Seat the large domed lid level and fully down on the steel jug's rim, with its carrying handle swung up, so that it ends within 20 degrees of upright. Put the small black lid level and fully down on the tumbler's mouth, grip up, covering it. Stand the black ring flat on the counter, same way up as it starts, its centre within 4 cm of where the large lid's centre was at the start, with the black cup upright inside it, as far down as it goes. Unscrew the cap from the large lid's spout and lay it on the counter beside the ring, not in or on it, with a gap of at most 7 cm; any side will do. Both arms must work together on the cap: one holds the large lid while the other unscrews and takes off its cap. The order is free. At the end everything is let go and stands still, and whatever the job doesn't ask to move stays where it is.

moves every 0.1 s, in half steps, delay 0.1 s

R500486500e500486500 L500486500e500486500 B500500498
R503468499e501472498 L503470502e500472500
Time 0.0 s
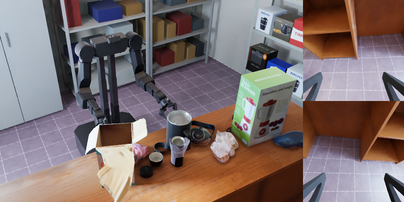C535 R424862663533552422412487454099e362838764 L541864729546554430413512451099e489839835

R503454499e501458498 L503456502e500458500
R501444498e501446498 L502446501e500446500
R501436498e500438500 L502438501e500438500
R500428500e501430498 L502430501e500430500
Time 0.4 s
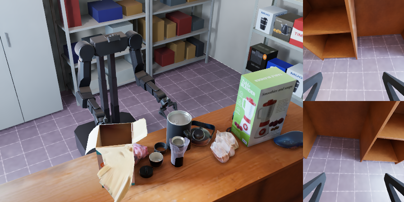C535 R424859663533553422412487454099e362836764 L541861729546554430413512451099e489837835

R503422499e500422500 L502424501e500422500
R502412497e500416500 L503416502e499416502
R502412497e502408501 L503416502e499408502
R499412497e501400503 L504416500e499400502
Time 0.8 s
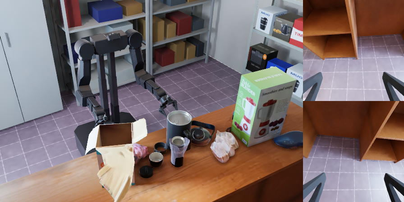C535 R424854664532554422412487454099e362833764 L541856730547555430414511451099e490834835

R499412497e501392503 L506416501e499392502
R500410496e503384504 L507416504e496384503
R502410497e504376505 L507416504e495376502
R501410494e506370506 L506416501e491370500
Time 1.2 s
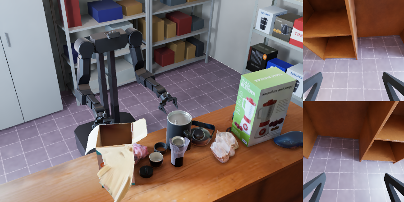C535 R423847664532554422412487455099e361830763 L540849730546555431414511451099e490830836

R503422495e508376507 L506430501e489376499
R502434492e511384509 L506442501e488382498
R503442495e513388510 L506448501e488386498
R501450494e513394510 L506454501e488392498
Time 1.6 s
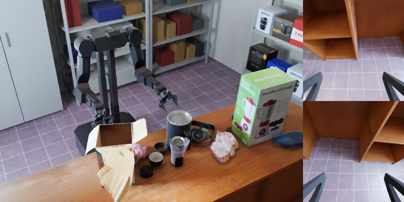C535 R423843664533553422412487454099e360827763 L540845730547554430413511451099e491827836

R502454497e513400510 L507458504e488398498
R502460497e513406510 L507464504e488404498
R501464498e511410509 L505464503e488410498
R501464498e511416509 L504466505e489416499
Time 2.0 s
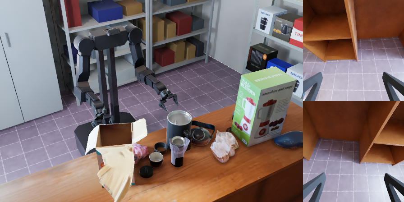C535 R424841663533552422412487454099e360824763 L540844729546554430413512452099e491824836

R503464499e511422509 L503466504e489422499
R503466499e511428509 L503464502e490428497
R502466501e510434508 L500466500e490434497
R500466500e508440507 L500466500e490440497
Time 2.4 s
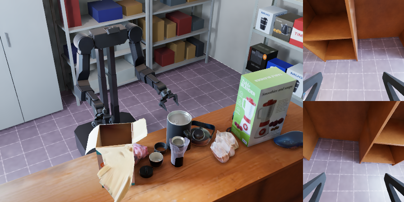C535 R424841663533552422412487454099e361821763 L541844730547554430413512451099e490821836

R500466500e504444505 L497466498e492446498
R499468502e504450505 L500466500e494450499
R501468503e503456504 L500466500e497456501
R500468500e501462503 L500466500e498462499
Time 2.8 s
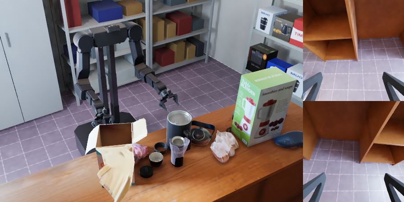C535 R424840663533553422412487454099e362818763 L541843730546554430413511451099e490819836

R500472500e501468503 L498470499e500466500
R498478499e499474502 L498476499e500472500
R500484500e501480503 L498482499e498478499
R500490500 L500488500
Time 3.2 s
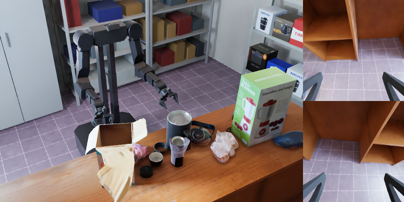C535 R424837663533553422412487454099e362816764 L541840730547554430413511451099e490816836

R500492500 L499494497
R500494500
R500496500
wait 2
R500470509499496497460 L492474507497506501486
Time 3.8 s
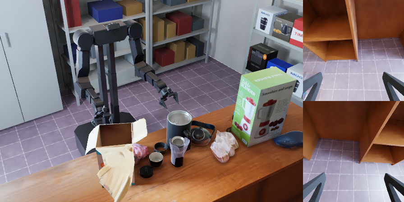C535 R424837663533553422412487454099e362815764 L541840730547554430413511451099e490815836

R496444519499494497460 L484450512497510501486
R493396526495490493460 L479412525495514502493
R487376536495488493465 L483390534494518499500
R478360536494488494481 L485370540491518495500
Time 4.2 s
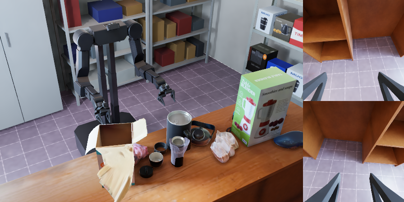C535 R424824668539554426415491449036e359815764 L535829732537556425409507460084e491815840

R482352536493486492494 L479366538490520497500
R484348537491486491500 L472366537490522497500
R484348537490486492500 L474368538493520496500
R487346536490486492500 L474368538493520496500
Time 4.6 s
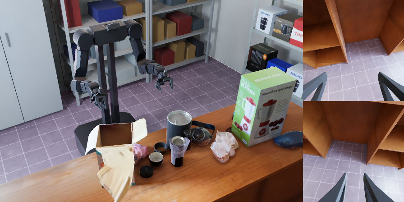C535 R422801677548554431419497441028e355813761 L529806739524554419404503474084e497812846

R490338534489486491500 L472364535490522497500
R489340533487486490500 L476364535490520494500
R488350534489486491500 L475360532490520494500
R489376528490490494500e466452417 L472370530491520495500
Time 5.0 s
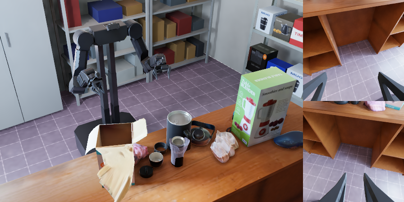C535 R420775684558552437426502433028e352808751 L521784746508552415401498489084e507807848

R493396521490492494500e455444420 L476372530490518494500e592444499
R497446517492490502500 L480396528491516495500e593436510
R502474508493496501500 L485420526497514489500
R503494506e472480489 L484458512498508495500
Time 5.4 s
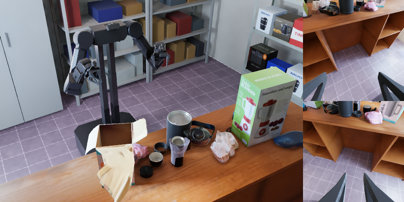C535 R419762686560547436427501432028e348802741 L517764751499548412400498500084e519800847

R503496506e472480489 L494478503e521480503
R499498506496496507500 L498494503e517482511
R501496507
R502496505 L499496502
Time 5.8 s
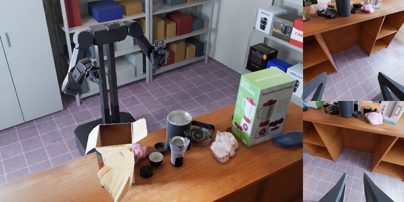C535 R419762686561547436427500432028e346801740 L517762751499547412400499500084e523797847

R501496503 L497496501
hold
hold
hold
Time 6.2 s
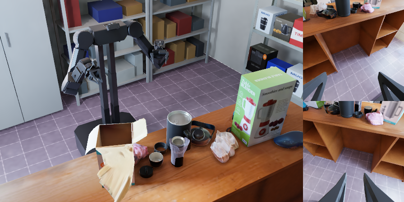C535 R419761687561547436427500431028e345800739 L516761751499547412400500501084e523797848

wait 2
B505500500
B510501500
B515501500
B519501500
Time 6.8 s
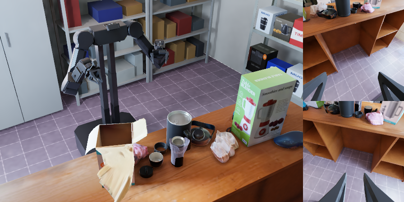C535 R420762686561547436428500431028e346800738 L517761750499547412400500501084e524796847

B520502500
B521502500
B520502500
B520502500
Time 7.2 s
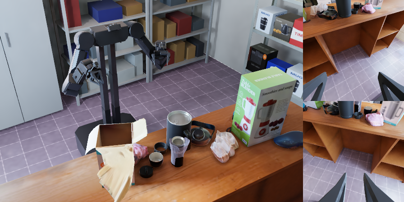C535 R422762681561547436428500431028e348800734 L519761746499547412400500501084e526796843

B520502500
B520502500
B521502500
B521502500
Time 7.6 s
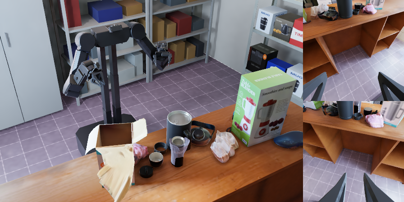C535 R425762677561547436428500431028e351800730 L522761742499547412400500501084e529796838

B521502500
B521503500
B520503500
B520503500
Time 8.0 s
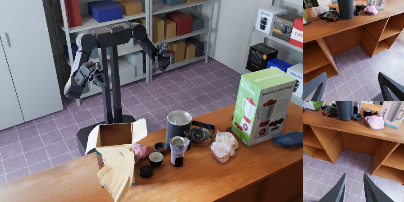C535 R428762673561547436428500431028e353800726 L525761737499547412400500501084e532796834

B520502500
B520502500
B521502500
B521502500
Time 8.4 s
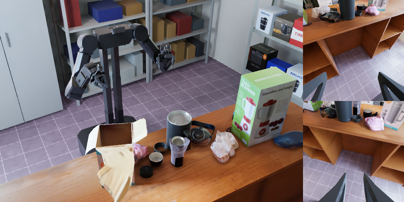C535 R430762669561547436428500431028e356800721 L527761733499547412400500501084e534796830

B521502500
B521502500
B520503500
B520503500
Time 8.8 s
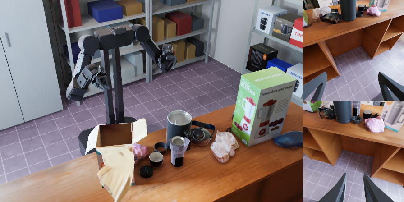C535 R433762665561547436428500431028e359800717 L530761729499547412400500501084e537796826

B520503500
B520502500
B521502500
B521502500
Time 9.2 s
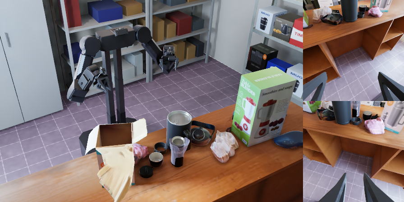C535 R436762661561547436428500431028e362800713 L533761725499547412400500501084e540796822

B521502500
B521502500
B520502500
B520502500
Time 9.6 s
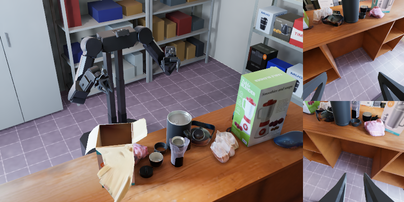C535 R438762656561547436428500431028e364800709 L535761721499547412400500501084e543796817

B520503500
B520503500
B520503500
B520502500
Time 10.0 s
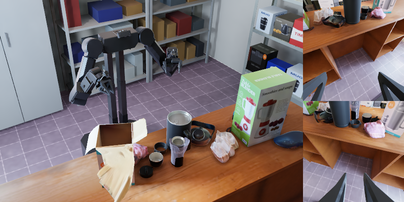C535 R441762652561547436428500431028e367800705 L538761717499547412400500501084e545796813

B521502500
B521502500
B521502500
B521502500
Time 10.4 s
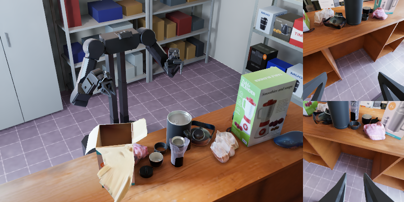C535 R444762648561547436428500431028e370800700 L541761712499547412400500501084e548796809

B520502500
B520502500
B520503500
B520503500
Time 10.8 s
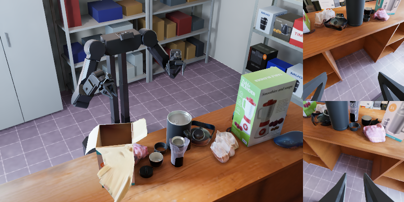C535 R446762644561547436428500431028e372800696 L544761708499547412400500501084e551796805

B520503500
B521502500
B521502500
B521502500
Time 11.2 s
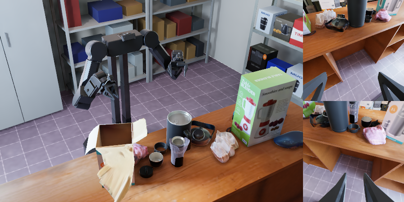C535 R449762640561547436428500431028e375800692 L546761704499547412400500501084e553796801

B521502500
B520502500
B520502500
B520502499
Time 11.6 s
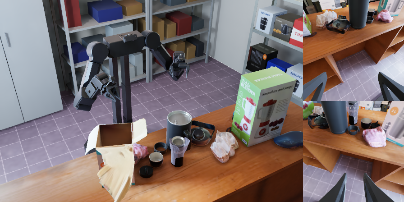C535 R452762635561547436428500431028e378800688 L549761700499547412400500501084e556796796

B520503500
B520503500
B521503500
B521502500
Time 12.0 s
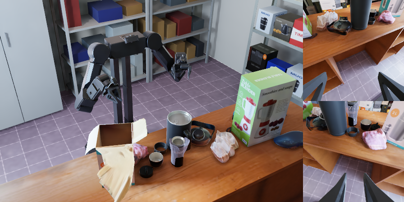C535 R455762631561547436428500431028e380800684 L552761696499547412400500501084e559796792

B521502500
B521502500
B520502500
B520502500
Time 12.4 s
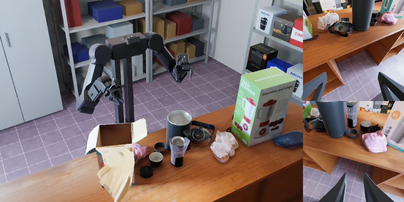C535 R457762627561547436428500431028e383800679 L554761691499547412400500501084e562796788

B520502500
B520503500
B520503500
B521503500
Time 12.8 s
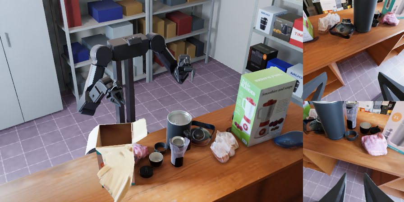C535 R460762623561547436428500431028e386800675 L557761687499547412400500501084e564796784

B521502500
B521502500
B521502500
B520502500
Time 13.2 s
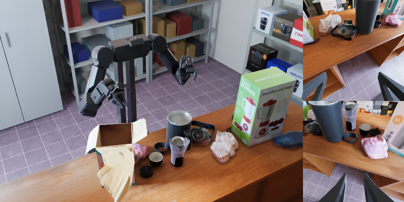C535 R463762619561547436428500431028e389800671 L560761683499547412400500501084e567796780

B520502500
B520502500
B520502500
B520503500
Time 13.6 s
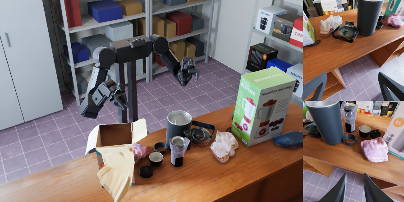C535 R465762614561547436428500431028e391800667 L563761679499547412400500501084e570796775

B521503500
B521503500
B521502500
B521502500
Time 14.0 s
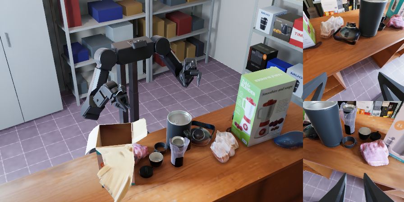C535 R468762610561547436428500431028e394800663 L565761675499547412400500501084e572796771

B520502500
B520502500
B520502500
B520502500
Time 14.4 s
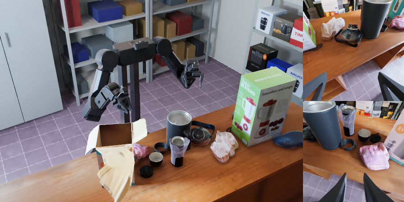C535 R471762606561547436428500431028e397800659 L568761670499547412400500501084e575796767

B521503500
B521503500
B521503500
B521502500
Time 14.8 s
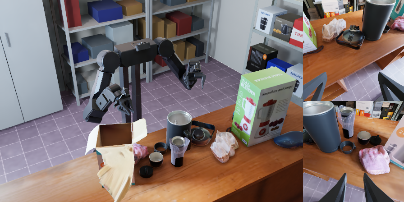C535 R474762602561547436428500431028e399800654 L571761666499547412400500501084e578796763

B520502500
B520502500
B520502500
B520502500
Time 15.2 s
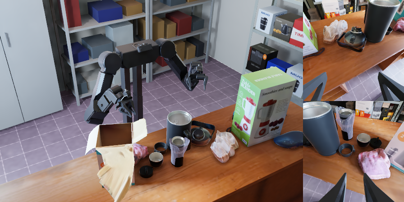C535 R476762598561547436428500431028e402800650 L573761662499547412400500501084e581796759

B521502500
B521502500
B521503500
B521503500
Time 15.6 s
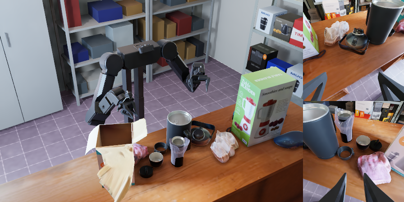C535 R479762593561547436428500431028e405800646 L576761658499547412400500501084e583796755

B520503500
B520502500
B520502500
B520502500
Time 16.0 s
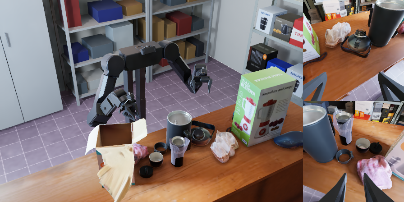C535 R482762589561547436428500431028e408800642 L579761654499547412400500501084e586796750

B520502500
B521502500
B516502500
B511502500
